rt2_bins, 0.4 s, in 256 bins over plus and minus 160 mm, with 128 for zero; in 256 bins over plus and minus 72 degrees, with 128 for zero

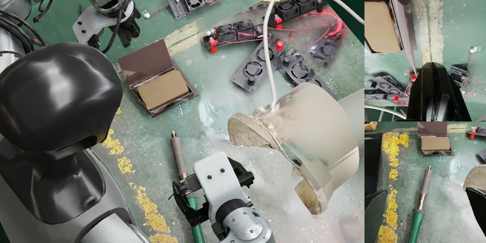R 177 -97 189, 19 80 -57, 97 -23 0, 81. L 284 221 112, 25 -8 -97, 26 97 -1, 0. Camera -12 -275 998, 25 30 -92, 77 -64 0

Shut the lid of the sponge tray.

0 128 128 128 128 128 128 0 123 104 107 128 128 128 255
